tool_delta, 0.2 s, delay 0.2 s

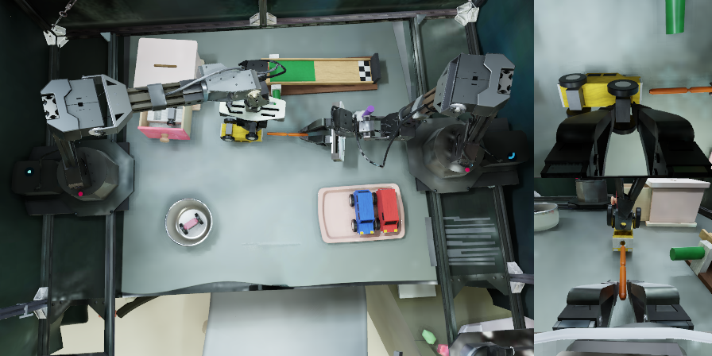R 96 993 296, -94 34 4, 4 -1 100, 7. L -37 945 302, -1 100 -6, 100 1 -8, 16. Camera 1029, 0 98 18, 100 0 0

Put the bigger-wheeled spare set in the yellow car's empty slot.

R500500500500500500493 L499501505498501500484
